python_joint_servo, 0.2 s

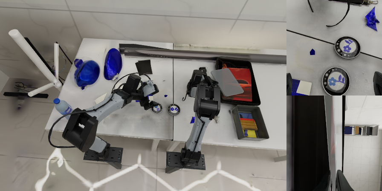R joints -6 125 66 34 62 -66, 471 -429 89, 33 -92 -20, 4 -20 98, 8. L joints -27 84 52 -12 34 28, 301 -32 155, 28 -77 -57, -94 -34 0, 93. Camera -137 0 931, 50 3 -87, 8 -100 0
right.servo_j([-0.107, 2.182, 1.157, 0.589, 1.079, -1.153])
right.gripper.move(0.008)
left.servo_j([-0.475, 1.458, 0.912, -0.210, 0.593, 0.487])
left.gripper.move(0.093)

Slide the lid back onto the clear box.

right.servo_j([-0.110, 2.171, 1.150, 0.584, 1.076, -1.154])
right.gripper.move(0.000)
